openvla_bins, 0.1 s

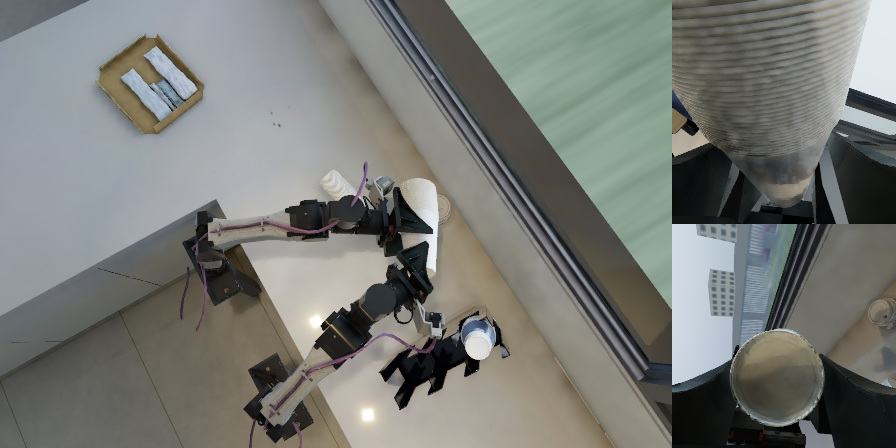R 184 70 986, 83 -45 34, -4 56 83, 69. L 184 31 1009, 99 4 14, 14 -50 -85, 87. Camera 1438, 0 -23 -97

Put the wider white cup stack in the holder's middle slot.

128 128 127 129 128 129 85 121 129 126 128 129 128 255
